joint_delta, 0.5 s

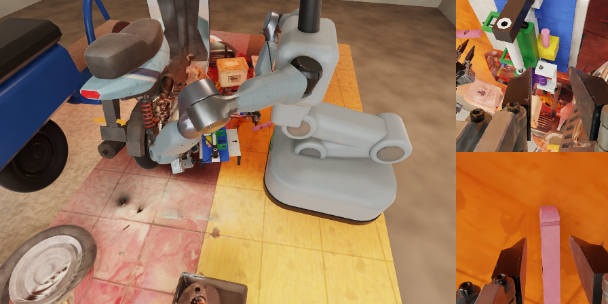R joints -11 29 -91 109 88 -32 35, 171 -280 71, -2 -4 -100, 60 -80 2, 33. L joints 138 39 -54 -85 101 8 -49, 394 208 283, -9 -69 -71, 91 22 -34, 27. Camera 63 880 1126, 16 -63 -76, -97 -25 0

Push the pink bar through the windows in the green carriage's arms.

R641558321501568591500501 L500500500500500500500501
